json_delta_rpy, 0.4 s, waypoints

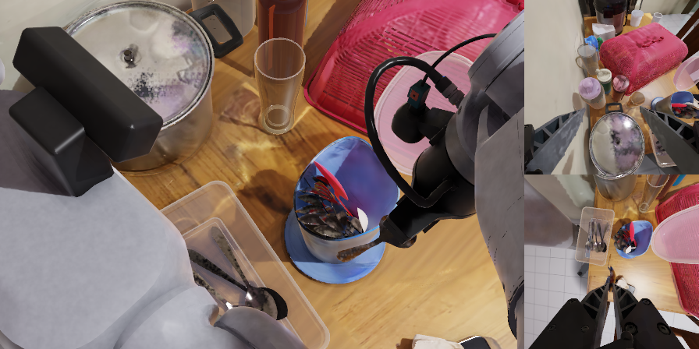R 254 -172 349, -10 17 -98, 99 -5 -11, 4. L 353 293 419, 54 -17 -82, -27 -96 2, 83. Camera -38 -258 971, 33 32 -89, 70 -72 0

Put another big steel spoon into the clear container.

{"right": {"position": {"x": -33.0, "y": 37.4, "z": -139.9}, "rotation": {"roll": 24.5, "pitch": 6.0, "yaw": 3.2}, "grip": 0.00}}
